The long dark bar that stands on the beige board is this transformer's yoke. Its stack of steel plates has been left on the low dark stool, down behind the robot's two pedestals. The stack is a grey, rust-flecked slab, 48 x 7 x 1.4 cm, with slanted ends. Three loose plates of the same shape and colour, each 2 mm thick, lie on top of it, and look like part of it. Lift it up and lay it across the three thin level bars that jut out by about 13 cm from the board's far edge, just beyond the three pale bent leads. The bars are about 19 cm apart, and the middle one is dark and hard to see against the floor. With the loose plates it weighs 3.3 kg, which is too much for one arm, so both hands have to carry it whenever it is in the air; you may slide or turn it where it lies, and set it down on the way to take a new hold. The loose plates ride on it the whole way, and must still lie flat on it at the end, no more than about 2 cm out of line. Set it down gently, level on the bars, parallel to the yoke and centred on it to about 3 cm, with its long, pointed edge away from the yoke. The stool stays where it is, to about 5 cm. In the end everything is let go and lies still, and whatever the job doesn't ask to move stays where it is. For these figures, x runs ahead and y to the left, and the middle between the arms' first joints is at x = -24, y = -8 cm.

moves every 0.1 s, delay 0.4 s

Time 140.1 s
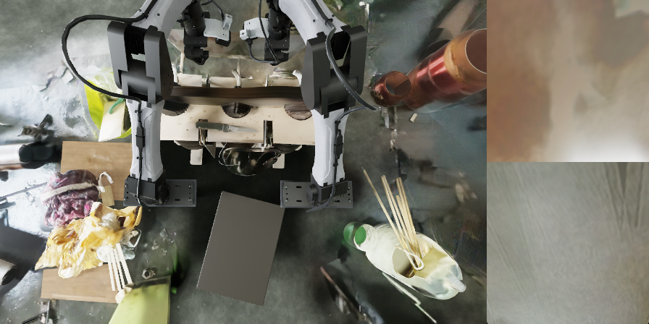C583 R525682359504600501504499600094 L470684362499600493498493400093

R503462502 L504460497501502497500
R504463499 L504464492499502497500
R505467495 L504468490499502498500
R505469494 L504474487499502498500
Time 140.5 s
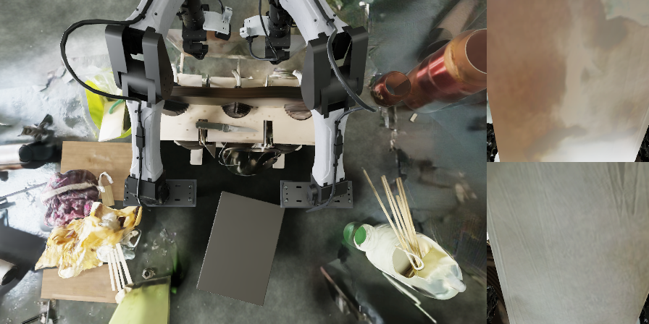C583 R525678359504600500504500600094 L470677364500600495498495400093

R504475496 L504481488498502498500
R503476499504501499500 L505483492500502497500
R502476503505501499500 L505485494501502497500
R502476504506501500500 L506485497502502497500
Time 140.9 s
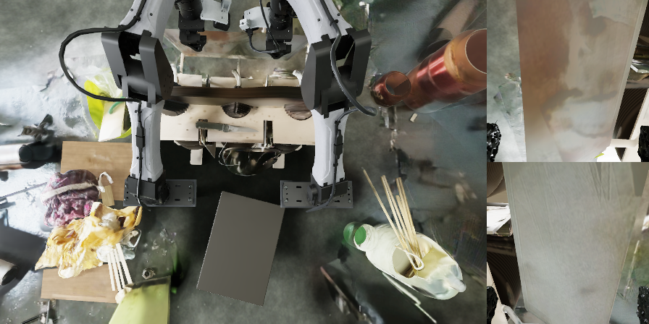C583 R526671358505600499504501600094 L470669363500600496498496400093

R502476504506501500500 L506486497501502497500
R502477504506501500500 L506488497501502497500
R502478504506501500500 L505489497501502497500
R501480504506501500500 L505491499
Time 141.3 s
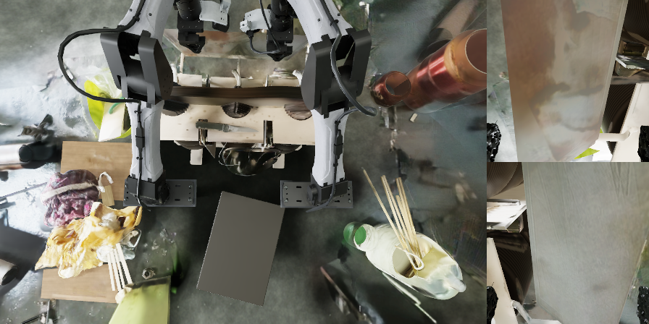C583 R526671357505600497504503600094 L470668362500600494498494400093

R501485503504501500500 L504494500
R500493502 L502499500
L500502500
R500505499 L500503501
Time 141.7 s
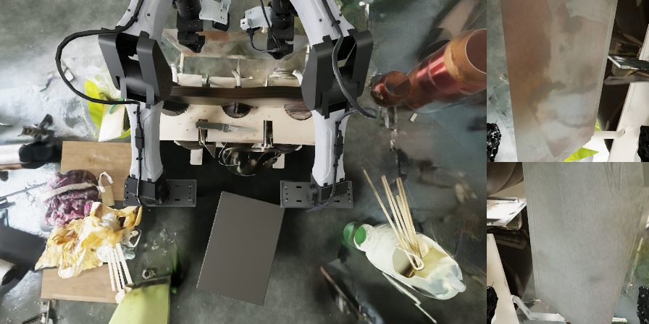C583 R526668357506600499503501600094 L470666361502600495497495400093

R500505499 L499503501
R500505499 L499503501
R500505499 L500502501
R500505499 L499502501
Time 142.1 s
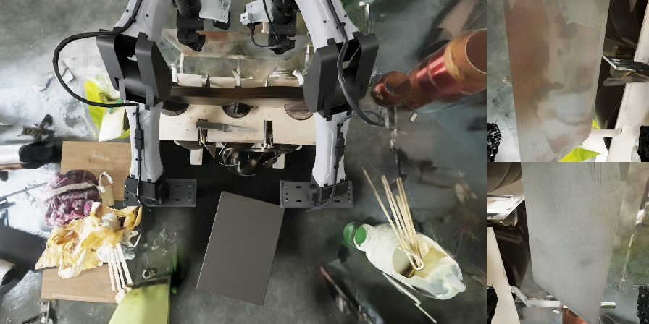C583 R526664358506600503504497600094 L471664361503600496496496400093

R500505499 L499502501
R500505499 L499502501
R500505499 L499502501
R500505499 L500502501
R500505499 L499502501
R500504500 L500502501
R499503501 L499503501
R499502501 L499503501
R499502501 L499503500
